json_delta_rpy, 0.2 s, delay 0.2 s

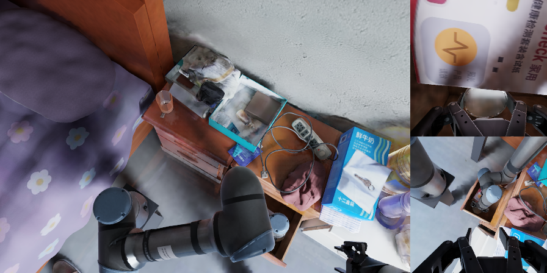R 245 -360 183, 8 33 -94, 85 47 24, 59. L 285 -257 -288, 4 -21 -98, 100 7 3, 80. Camera 65 1 1072, 31 20 -93, 54 -84 0

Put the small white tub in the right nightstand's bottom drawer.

{"left": {"grip": 1.00}}
